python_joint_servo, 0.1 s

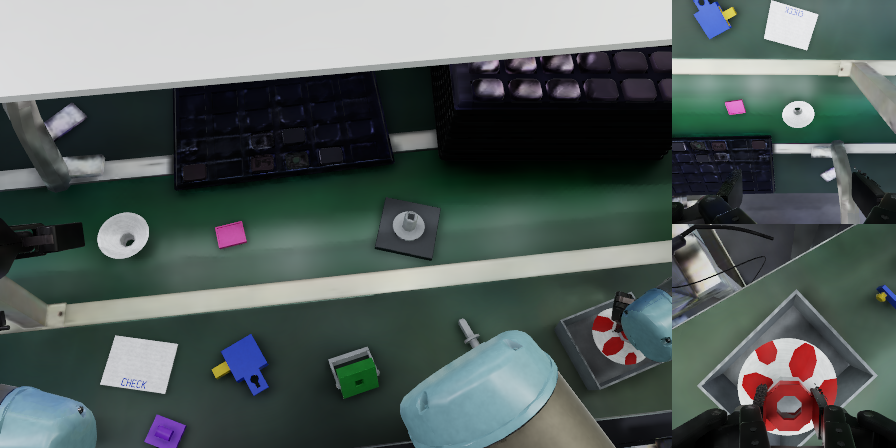R joints 24 -102 135 -124 -90 -35, 259 -516 114, 0 0 -100, 50 87 0, 37. L joints 73 -127 112 -104 -82 -15, 374 326 429, 47 1 -88, -2 100 0, 88. Camera 72 2 1024, 43 -5 -90, -11 -99 0
right.servo_j([0.415, -1.777, 2.362, -2.170, -1.579, -0.617])
right.gripper.move(0.037)
left.servo_j([1.267, -2.208, 1.959, -1.807, -1.428, -0.265])
left.gripper.move(0.088)

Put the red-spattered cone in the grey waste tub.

right.servo_j([0.416, -1.760, 2.377, -2.200, -1.579, -0.617])
right.gripper.move(0.027)
